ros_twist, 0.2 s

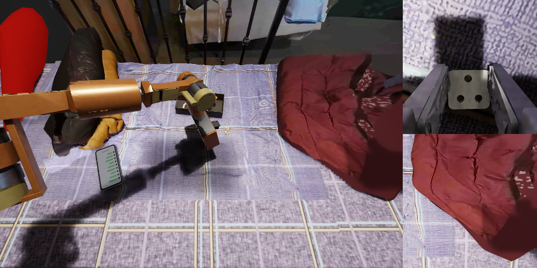R 428 -460 327, 28 0 -96, 2 -100 1, 84. L 429 -25 28, -8 -22 -97, -92 -36 15, 20. Camera 170 2 586, 45 0 -89, 0 -100 0

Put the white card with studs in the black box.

right_twist: {linear: {x: 0.000, y: 0.000, z: 0.000}, angular: {x: 0.00, y: 0.00, z: 0.00}}
right_gripper: {position: 0.084}
left_twist: {linear: {x: 0.000, y: 0.000, z: 0.000}, angular: {x: 0.00, y: 0.00, z: 0.00}}
left_gripper: {position: 0.015}
